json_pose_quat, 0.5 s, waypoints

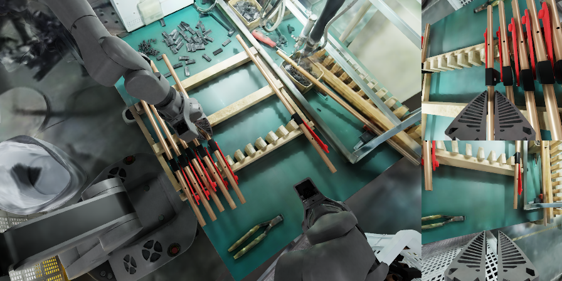R 606 -340 171, 36 -1 -93, 93 -3 36, 26. L 473 21 62, 32 -30 -90, -93 7 -35, 15. Camera 353 -215 850, 15 25 -96, 86 -51 0
{"right": {"position": [0.606, -0.340, 0.171], "rotation": [0.132, 0.705, 0.686, 0.125], "gripper": 0.026}, "left": {"position": [0.473, 0.021, 0.062], "rotation": [0.020, -0.647, 0.730, -0.221], "gripper": 0.015}}

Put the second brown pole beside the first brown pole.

{"right": {"rotation": [0.131, 0.704, 0.686, 0.125], "gripper": 0.027}, "left": {"position": [0.504, 0.013, 0.114], "rotation": [0.020, -0.647, 0.730, -0.219], "gripper": 0.011}}
